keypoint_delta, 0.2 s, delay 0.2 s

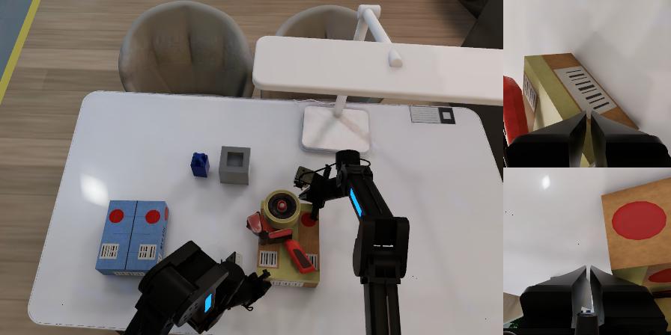R 142 1040 485, -58 79 19, -34 -3 -94, 0. L 34 1036 230, 69 65 32, -58 76 -28, 0. Camera 1104, -1 87 49, 100 1 0

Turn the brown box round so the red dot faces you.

R531494461504501508501502499 L466501530499501498499502498
